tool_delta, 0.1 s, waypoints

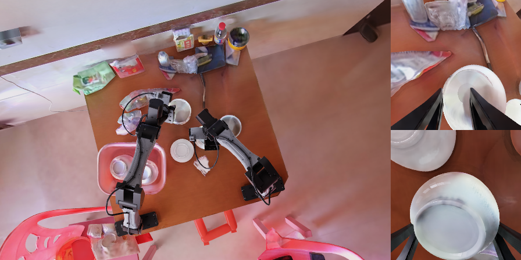R 52 1394 67, -16 98 -9, -7 8 99, 95. L -123 1336 200, 31 79 53, 95 -21 -24, 38. Camera 1461, -1 100 7, 100 1 0

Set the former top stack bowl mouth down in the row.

R493484528511497503461 L484484517505497496501
